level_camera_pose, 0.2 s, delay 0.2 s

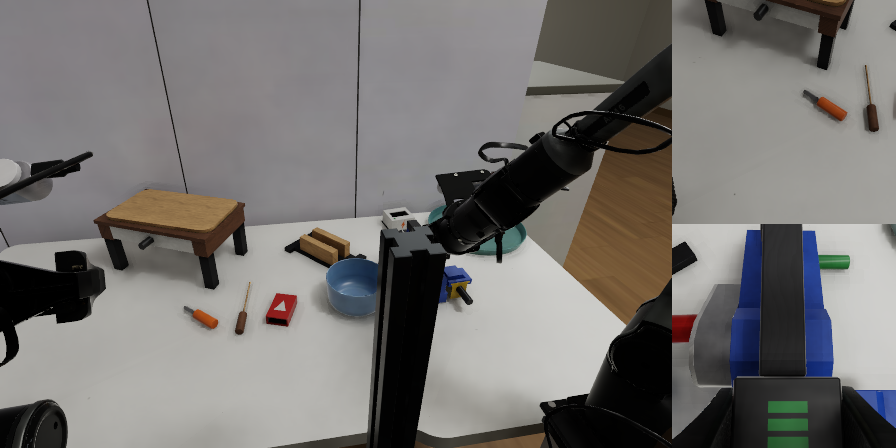R 175 382 579, -14 75 64, 97 -1 22, 40. L -278 234 288, -8 54 84, 99 -6 13, 100. Camera 498, 0 50 87, 100 0 0
R544595395486575564597499522040 L431558322492554584599494513100

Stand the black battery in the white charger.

R530587399466570563593515533000
